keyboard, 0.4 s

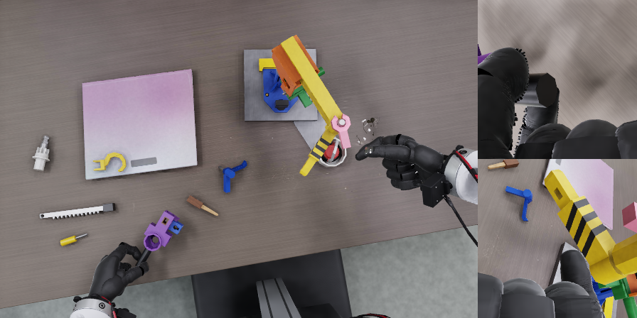R 222 883 69, -94 0 33, 0 -100 -2, 46, tips 0 -112 200, 6 -174 196, -3 -123 118, 10 -123 107, 23 -120 99. L -216 1109 -134, 82 42 39, -56 71 42, 13, tips -15 129 193, -17 151 191, -27 122 116, -12 121 111, 6 120 104. Camera 1167, 0 100 8, 100 0 0

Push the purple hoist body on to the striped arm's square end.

R> a9 f18 s37 x6 thumb 3 -3 -1 index 1 2 -1 L> x13
